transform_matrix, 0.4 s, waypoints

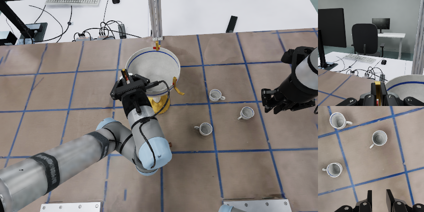R 384 -368 293, -1 0 -100, -25 -97 0, 24. L 520 95 331, 93 34 -17, 34 -94 0, 10. Camera 170 -36 814, 42 4 -91, -3 -100 -5
right matrix: 0.968 -0.252 -0.005 0.384 -0.252 -0.968 -0.001 -0.368 -0.005 0.002 -1.000 0.293; gripper: 0.024
left matrix: 0.161 0.342 0.926 0.520 0.063 -0.940 0.336 0.095 0.985 0.004 -0.172 0.331; gripper: 0.010

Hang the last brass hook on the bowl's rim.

right matrix: 0.967 -0.253 -0.006 0.384 -0.253 -0.967 -0.001 -0.367 -0.005 0.002 -1.000 0.293
left matrix: 0.162 0.341 0.926 0.521 0.063 -0.940 0.335 0.095 0.985 0.004 -0.174 0.324; gripper: 0.000
